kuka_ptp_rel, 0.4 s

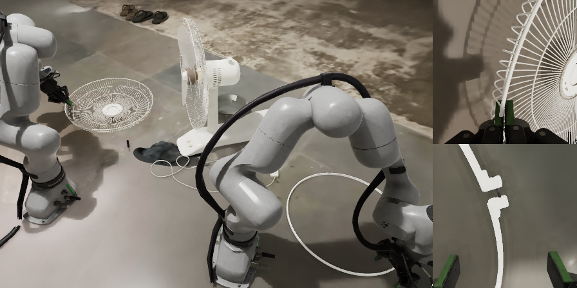R joints -36 31 -43 -131 42 147 -55, 60 -911 15, 0 0 -100, -82 -57 0, 90. L joints -1 25 45 -121 -56 116 52, 467 674 110, 26 -45 -85, 40 -75 52, 6. Camera -518 -479 1008, 70 22 -68, 31 -95 0

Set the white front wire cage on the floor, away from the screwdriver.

R: GRIP(90.8)
L: PTP_REL {A1 13.68, A2 12.32, A3 -4.17, A4 19.01, A5 -0.49, A6 -8.39, A7 0.59}
L: GRIP(0.5)
